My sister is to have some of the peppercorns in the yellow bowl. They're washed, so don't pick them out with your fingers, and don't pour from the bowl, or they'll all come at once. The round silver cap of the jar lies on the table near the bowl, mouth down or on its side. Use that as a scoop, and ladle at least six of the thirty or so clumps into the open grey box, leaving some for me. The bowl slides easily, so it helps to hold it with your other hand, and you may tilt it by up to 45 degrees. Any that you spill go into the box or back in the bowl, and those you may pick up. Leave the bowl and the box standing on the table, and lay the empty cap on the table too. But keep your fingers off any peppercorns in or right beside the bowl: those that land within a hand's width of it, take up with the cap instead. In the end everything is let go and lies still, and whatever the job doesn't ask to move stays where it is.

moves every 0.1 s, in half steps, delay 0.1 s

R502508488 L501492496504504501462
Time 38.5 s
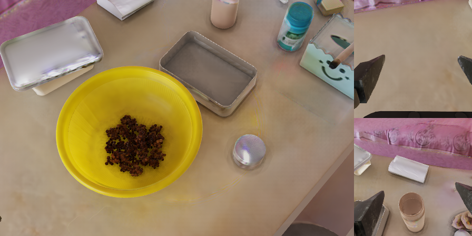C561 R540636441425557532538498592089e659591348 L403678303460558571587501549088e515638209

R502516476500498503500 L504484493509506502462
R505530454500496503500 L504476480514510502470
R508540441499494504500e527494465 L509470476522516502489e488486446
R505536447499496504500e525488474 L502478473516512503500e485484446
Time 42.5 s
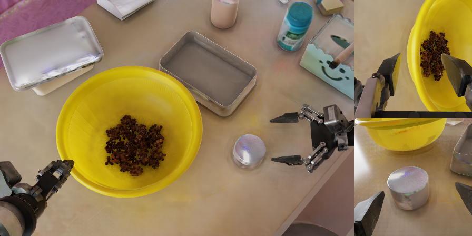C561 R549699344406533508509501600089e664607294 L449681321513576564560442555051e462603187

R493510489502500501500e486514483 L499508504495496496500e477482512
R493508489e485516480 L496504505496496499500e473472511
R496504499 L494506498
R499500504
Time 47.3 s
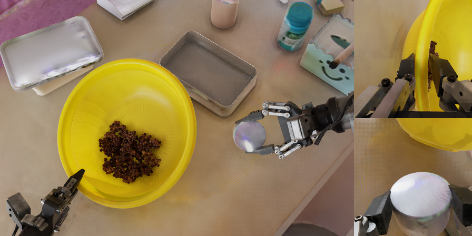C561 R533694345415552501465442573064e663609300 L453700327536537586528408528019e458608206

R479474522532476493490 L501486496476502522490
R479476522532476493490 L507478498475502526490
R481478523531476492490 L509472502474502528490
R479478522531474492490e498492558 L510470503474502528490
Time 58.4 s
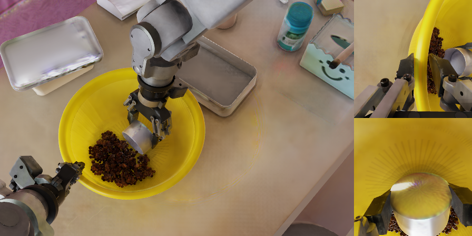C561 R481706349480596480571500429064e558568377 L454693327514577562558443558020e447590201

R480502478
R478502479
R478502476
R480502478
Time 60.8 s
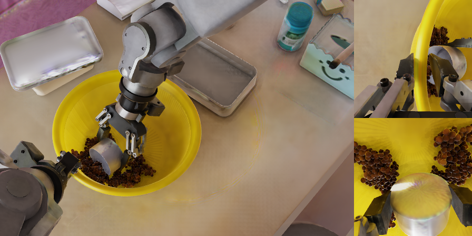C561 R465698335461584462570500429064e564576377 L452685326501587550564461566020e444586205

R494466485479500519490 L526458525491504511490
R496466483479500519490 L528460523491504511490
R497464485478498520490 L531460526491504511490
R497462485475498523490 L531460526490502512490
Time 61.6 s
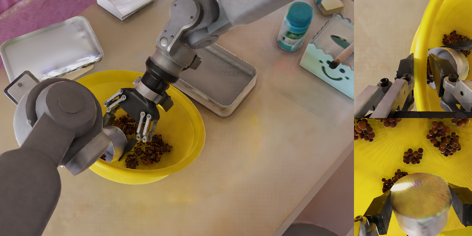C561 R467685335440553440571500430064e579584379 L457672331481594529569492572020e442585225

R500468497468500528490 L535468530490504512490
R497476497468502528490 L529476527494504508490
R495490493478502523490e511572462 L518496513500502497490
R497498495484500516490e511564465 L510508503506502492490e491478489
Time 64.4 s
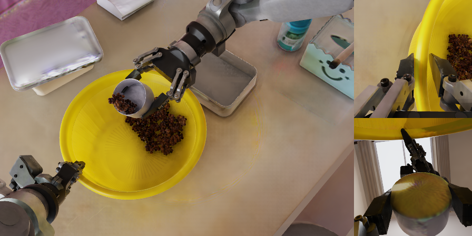C561 R478665346430515430571500430064e602602371 L454692327514577562558443558020e446588202

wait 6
R503500503
R506500505500504500490
R509500511501508498490
R517502514501510498490
R525500521501516498490e557502491
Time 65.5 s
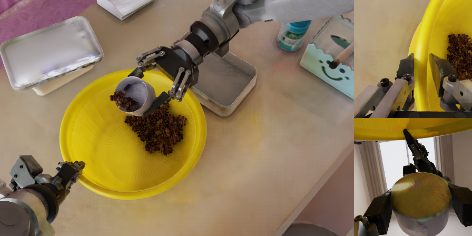C561 R480665349427515433567499426064e606602371 L454692327514577562558443558020e446588202

R532502527501520498490e571500487
R543498539501528498490
R549498544503534497490
R559500545501536496490
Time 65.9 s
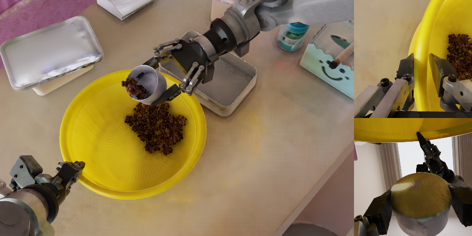C561 R486665357415517450551500414064e620599369 L454692327514577562558443558020e446588202

R562500541501536496490
R539500522500520497490e558488481
R537498521500520497490e555490478
R541494542500534500490
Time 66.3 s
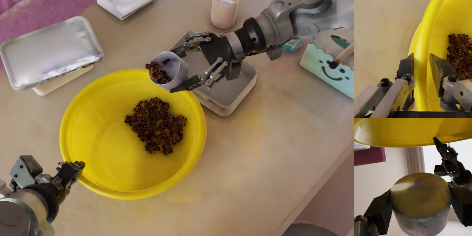C561 R494665365407519468532499405064e634594367 L454692327514577562558443558020e446588202

R541502526501522498490
R542502522500522497490
R543494542500534500490
R538500524500522500490e537486481
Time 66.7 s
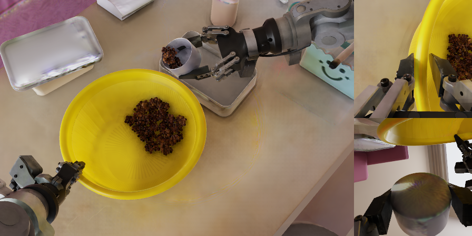C561 R502665373403520487514499401064e642591364 L454692327514577562558443558020e446588202

R536508520500520500490e532496477
R542508540500534500490
R552526541500538500490
R548538533500538500490
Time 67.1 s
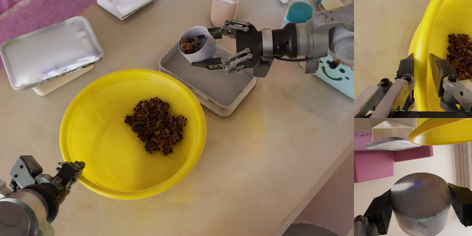C561 R511667382403520511488500401064e649590359 L454692327514577562558443558020e446588202

R539554528499538502490e513546456
R531560519499538502490e508564444
R521540510499524502490
R518540510500524503490
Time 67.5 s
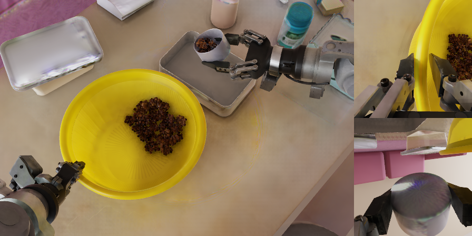C561 R518678387408520534465499406064e650598352 L454692327514577562558443558020e446588202

R522550526502534504490
R515544507499522502490e497554445
R513536503495516496490e504540449
R519534521495524493490
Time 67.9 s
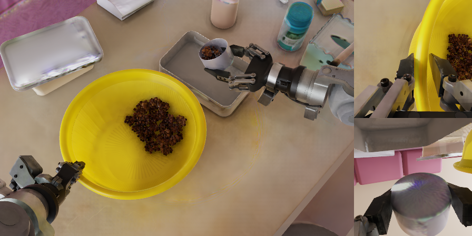C561 R521685391415520549450500414064e650605345 L454692327514577562558443558020e446588202

R514534509489518483490
R505526497481506473490
R497510500479500472490
R493510502482500472490e502476525
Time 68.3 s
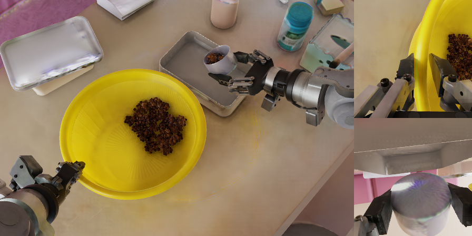C561 R524694391424538553443499418064e650606343 L454692327514577562558443558020e446588202

R490510502482500472490
R490512502480500470490
R488506508479498472490
R483500511479500475490
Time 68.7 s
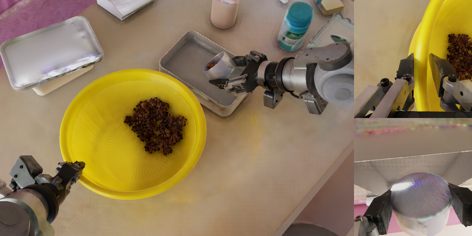C561 R525701390438566543442499418064e649603349 L454692327514577562558443558020e446588202

R480494512476504482490
R475490508472508490490
R474488507470512498490
R474488509469516503490
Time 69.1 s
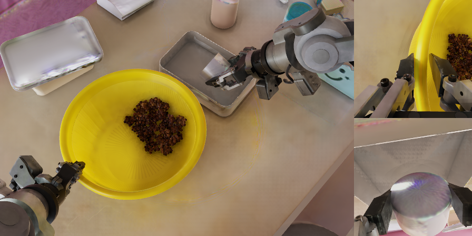C561 R523702389447579531439490422064e645604352 L454692327514577562558443558020e446588202

R479492509469518500490
R480492512467518499490
R478490513469518497490
R480490517470520496490e464502527
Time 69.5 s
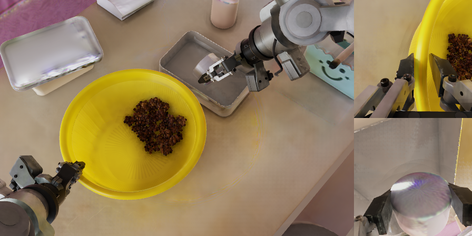C561 R520702388451586516429472435064e640606353 L454692327514577562558443558020e446588202

R485490508470520496490e467492533
R498492509470518493490
R509494505471520491490
R509492502471520491490
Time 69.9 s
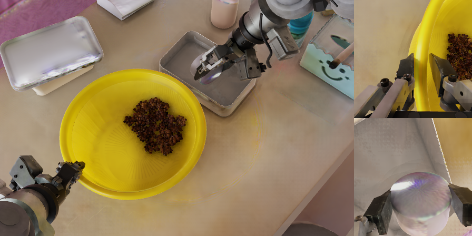C561 R519701387457590500418461457064e633606358 L454692327514577562558443558020e446588202

R509492495471520488490e480478533
R511490499472522487490e479470540
R519490505474520484490
R519494505473520485490
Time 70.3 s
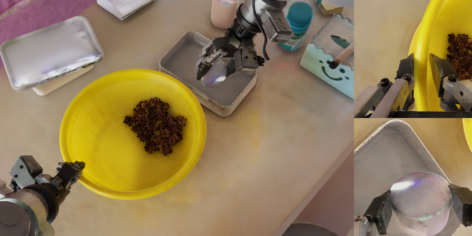C561 R522699384465592484410462479064e629604362 L454692327514577562558443558020e446588202

R514494502473520485490
R516494500473520482490e471486525
R514492502474522481490e468484525
R520494507477520478490
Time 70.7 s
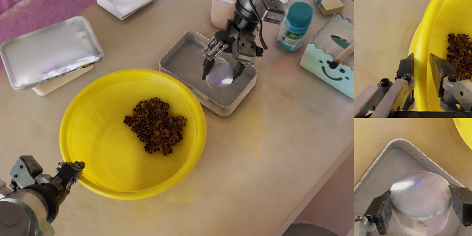C561 R526698382472591469404471500064e624604365 L454692327514577562558443558020e446588202

R517494504478518479490
R510494503481516482490
R509494505486514486490e478482520
R510494503484514484490e474476525
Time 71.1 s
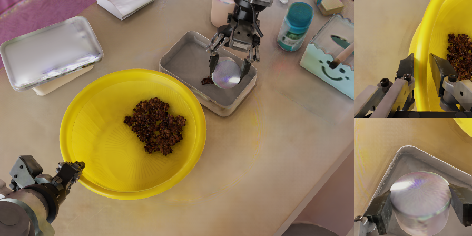C561 R528697380479588458402484515064e618602368 L454692327514577562558443558020e446588202

R519496505481514479490
R514498509487512484490
R502498507492508491490
R503498503492508491490e478476520
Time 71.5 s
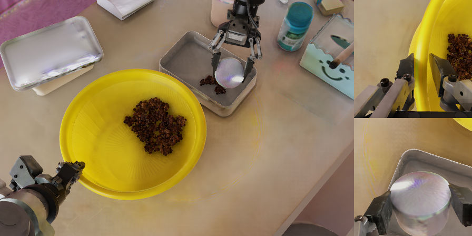C561 R531696381485585450403497524064e613600371 L454692327514577562558443558020e446588202

R500498503495506493490e483476520
R508500512502500494490
R505500509
R503500505
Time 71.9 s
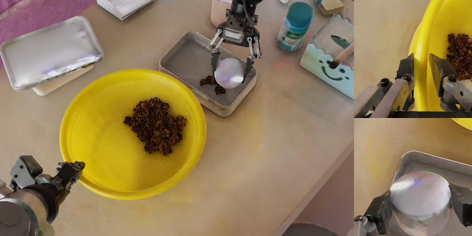C561 R531696381486585449403500526064e611598373 L454692327514577562558443558020e446588202

R503500503
R502498504
hold
hold
hold
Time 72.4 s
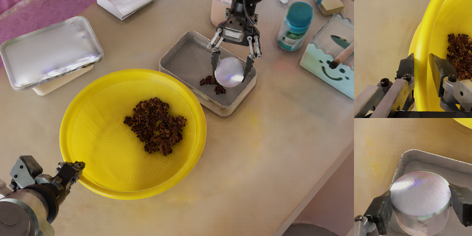C561 R531696381486585449403500526064e611598373 L454692327514577562558443558020e446588202

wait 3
R498496499506496502490 L497504497505500497490
R497490497512494505490 L497506497511500491490
R491480492520488507490 L495510493518500481490
R491474489529482509490e544458513 L492514494525500477490
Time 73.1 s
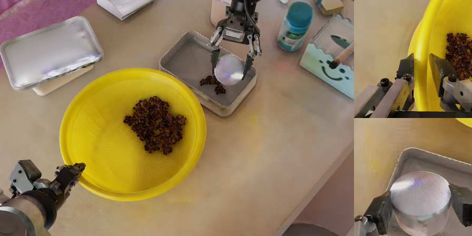C561 R531695382486589457403496522064e615595374 L455693327520570568554434553020e447590202

R486466483532480511490e547454513 L486524491526498472490
R492464485534478510490 L488528495526498472490
R486464483531478513490 L490530497526498472490
R484466481530476514490 L490532494526498472490
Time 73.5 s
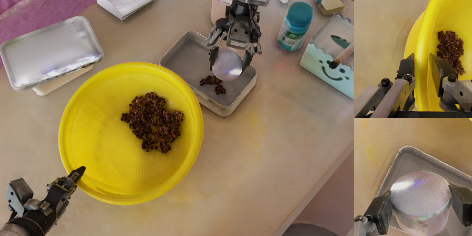C561 R528688382483596478401484506064e623588375 L454697327533549580538415537019e450597204

R490470481528476513490 L488530495520498480490
R488472480527474515490 L488526495514498486490
R485474480527474515490 L491518495507498495490
R487476478525474513490 L492512494
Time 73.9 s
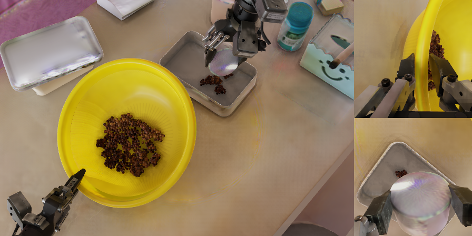C561 R525682381476597496404476484064e630584375 L454700327537535586527407526019e453604210

R484476476524474515490 L494500495489500509490
R484480479524474515490 L495492493481500516490
R484486476522472514490 L500472500478502523490
R481490473521470512490 L506464505475502526490
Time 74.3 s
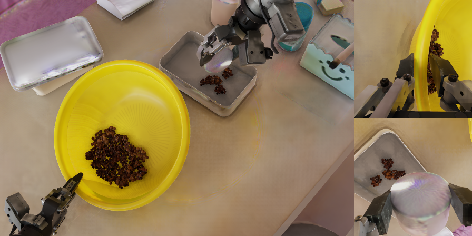C561 R520677379465593509412471462064e634581374 L452701325532550581536415538020e451599206

R479494472518468513490 L511458509477502528490
R479498472518466513490 L514458512477502528490
R482502475519468511490 L515462513475504526490
R482504472518468510490 L514466512477504525490
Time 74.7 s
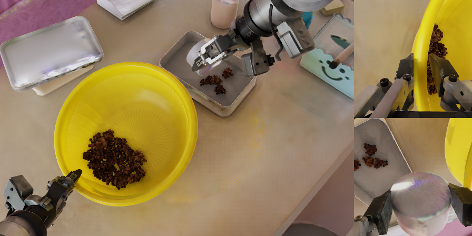C561 R515675376453587514427471438064e636580373 L452696326520570568552433553020e448591201

R480506470515466510490 L512474510486502517514
R479506475514466509490 L511482509492502509508
R481508479513466506490 L506488508497502503507
R480506480515464504490 L504490508
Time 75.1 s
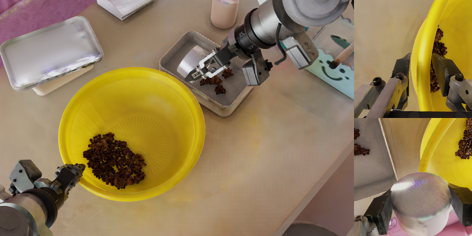C561 R510675372444582511447475419064e636580373 L453694326514577562558443558028e446589202

R476504482513464506490 L502492504
R474502481513464506490 L502494504
R477502484513464503490 L502494504502500501472
R476500482513464503490 L503494503502500501472
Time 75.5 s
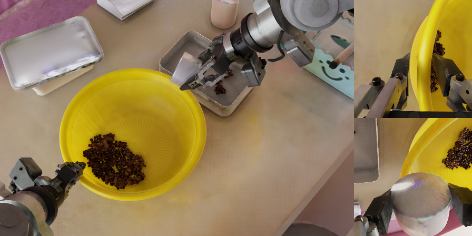C561 R505675369439579505469482407064e635580374 L453693327514577562558443558024e446589202

R475498487512464502490 L502496501500500500480
R476496485510462498490 L500498500500500500480
R475490487511462496490 L499498502500500500480
R473486488511462496490
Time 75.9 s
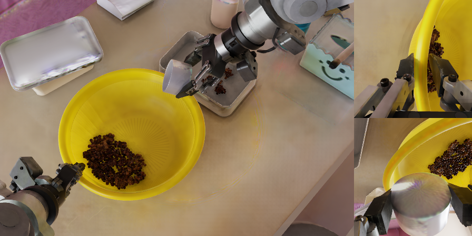C561 R500674365439579494499492400064e630579376 L454693327514577562558443558020e446588202

R476484488511462496490
R475482492511464496490
R476480491509464495490
R478480492509464492490
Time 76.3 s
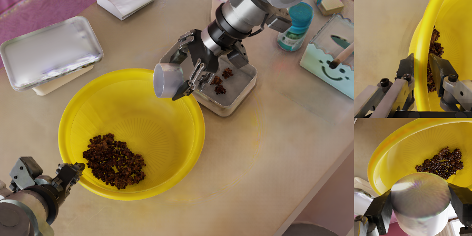C561 R496671362445582484527499404064e623577380 L454693327514577562558443558020e446588202

R480484493510464488490
R477488494510464485490e424468528
R480500493510464485490e417464524
R484512500513464485490
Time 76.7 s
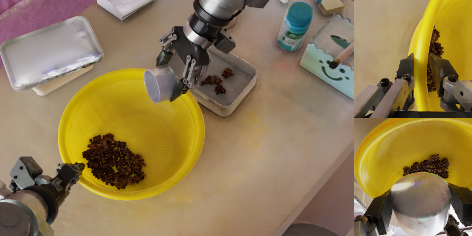C561 R493670360459588477551501414064e610573384 L454693327514577562558443558020e446588202

R492524501511466483490
R493530499510468482490
R491550498511478483490
R488566495513486485490
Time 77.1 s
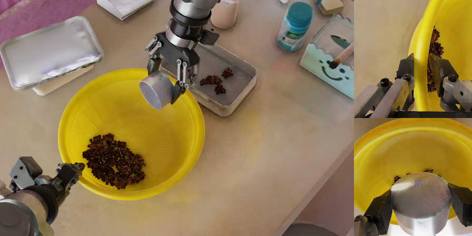C561 R492676360474594477568501427064e595570386 L454693327514577562558443558020e446588202

R496548492507492488490e439490498
R497550487506498490490e443492496
R494554498511500491490
R496556489508498491490
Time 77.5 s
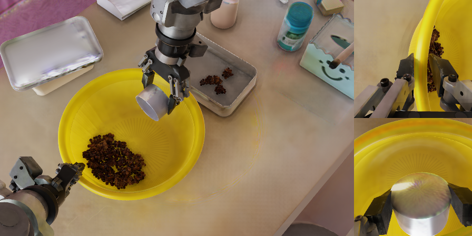C561 R490687359482597483570501429064e584570385 L454693327514577562558443558020e446588202

R498540490505498494490
R500534494e467502493
R498532493501502496490e468498494
R500530497
